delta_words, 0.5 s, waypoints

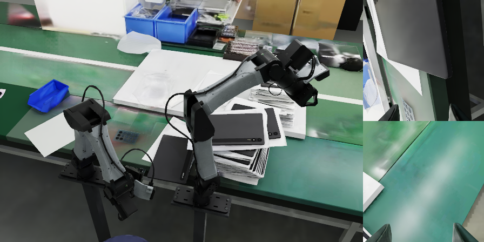R 406 632 862, 71 66 25, 33 0 -94, 45. L -152 974 839, 42 46 78, -27 89 -38, 37. Camera 1007, 0 64 76, 100 0 0

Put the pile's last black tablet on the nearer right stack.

R right 0 open 1 L right 3 near 5 tipaway 4 cw 4 tipright 5 close 1
